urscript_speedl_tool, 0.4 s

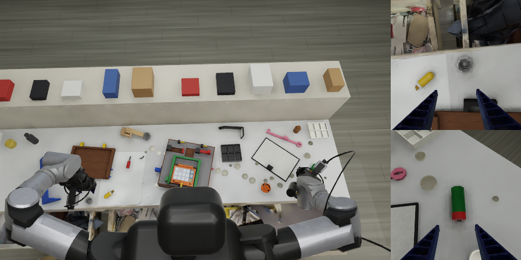R 574 1286 362, 48 71 52, 74 0 -68, 49. L -489 1240 259, 0 97 -25, -100 0 3, 55. Camera 1341, 1 91 42, 100 -1 0

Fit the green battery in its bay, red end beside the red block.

speedl(in_tool([0.000, 0.000, 0.000, 0.00, 0.00, 0.00]), a=5) # right
rq_move(134) # right
speedl(in_tool([0.000, 0.019, 0.039, 0.00, 0.01, 0.00]), a=5) # left
rq_move(117) # left
